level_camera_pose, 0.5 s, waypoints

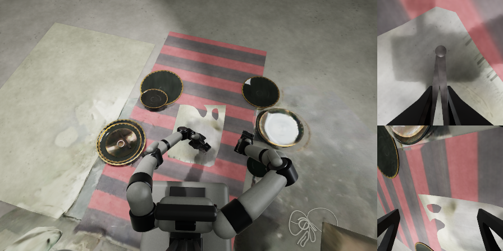R 333 1145 441, 28 79 55, -36 62 -70, 87. L 81 1302 445, 29 92 -28, -72 1 -69, 16. Camera 1389, 0 90 43, 100 0 0
R583786360528579555464562430087 L520825361529592472428501431016

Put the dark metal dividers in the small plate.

R583786360528579555464562430088 L490825364539592491477500403000
